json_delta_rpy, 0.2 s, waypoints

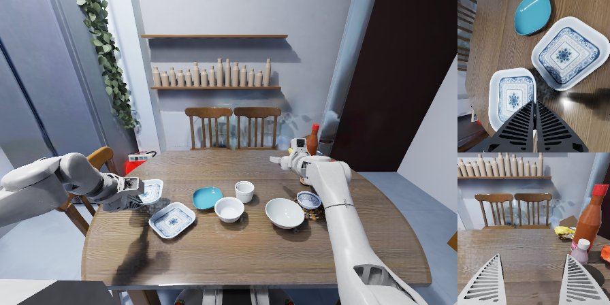R 518 -238 155, 91 -1 -42, -2 -100 -1, 119. L 284 367 92, 56 -6 -82, -82 -17 -55, 2. Base. Camera -242 24 592, 88 0 -47, 0 -100 0

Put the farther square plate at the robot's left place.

{"right": {"position": {"x": 0.1, "y": 0.0, "z": 0.0}}, "left": {"position": {"x": -59.8, "y": 11.4, "z": -8.2}, "rotation": {"roll": -0.4, "pitch": 1.6, "yaw": -2.2}, "grip": 0.00}, "base": {"forward": -0.4, "left": -0.3, "turn_left": 0.0}}
